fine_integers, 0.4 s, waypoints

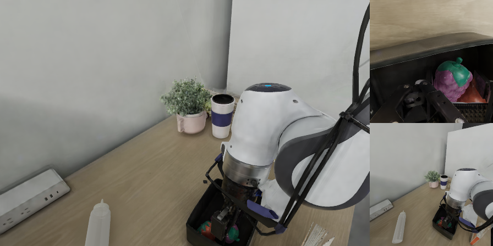R 588 254 33, 1 20 -98, 5 98 20, 61. Camera 481 516 507, 55 -64 -53, -77 -63 -3
58784,25366,3299,803,31201,3232,6096

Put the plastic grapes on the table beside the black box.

58666,25388,3240,806,31209,3258,2084
